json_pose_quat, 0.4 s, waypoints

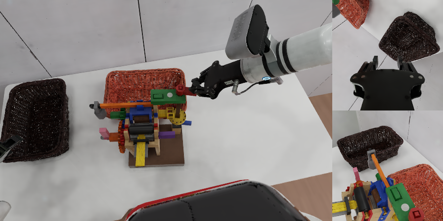R 386 -96 336, 34 58 -74, 86 -51 0, 18. L 353 368 267, 69 -17 -70, -33 79 -52, 41. Camera 112 38 792, 44 -10 -89, -21 -98 0
{"right": {"position": [0.386, -0.096, 0.336], "rotation": [0.176, -0.810, -0.465, -0.312], "gripper": 0.018}, "left": {"position": [0.353, 0.368, 0.267], "rotation": [0.335, -0.261, 0.884, -0.196], "gripper": 0.041}}

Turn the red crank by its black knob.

{"right": {"position": [0.428, -0.079, 0.336], "rotation": [0.176, -0.809, -0.466, -0.312], "gripper": 0.012}, "left": {"gripper": 0.042}}
